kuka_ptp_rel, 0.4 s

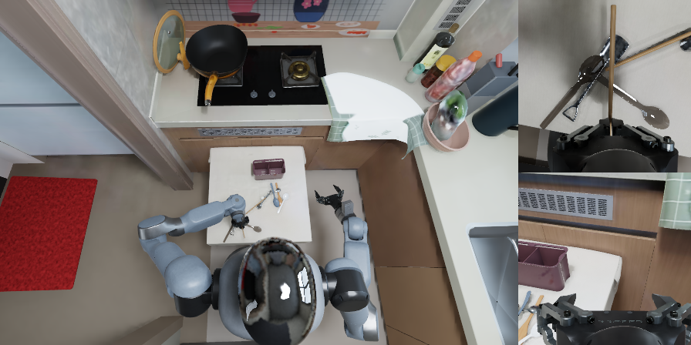R joints -88 70 47 107 11 -23 -27, 424 -330 201, 80 22 -56, 26 -96 0, 103. L joints 21 -51 55 -96 -143 16 -71, 243 110 56, -23 -5 -97, 21 -98 0, 5. Camera 64 31 1416, 35 -2 -94, -3 -100 1

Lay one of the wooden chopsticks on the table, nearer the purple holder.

L: PTP_REL {A1 -2.91, A2 -1.94, A3 -0.59, A4 2.87, A5 -1.91, A6 4.12, A7 -1.73}
L: GRIP(0.0)
